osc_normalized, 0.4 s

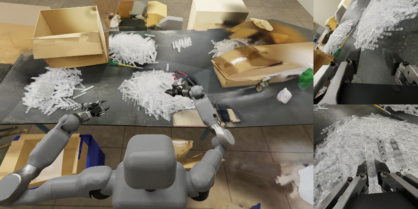R 723 -99 84, 46 67 -58, 83 -56 1, 17. L 510 316 196, 76 -46 -46, -64 -43 -64, 44. Camera -104 -6 1140, 55 -2 -83, 2 -100 3

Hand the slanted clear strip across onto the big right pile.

[0.003, -0.009, -0.066, 0.000, 0.000, 0.000, 0.95, 0.000, 0.000, 0.000, 0.000, 0.000, 0.000, -0.02]
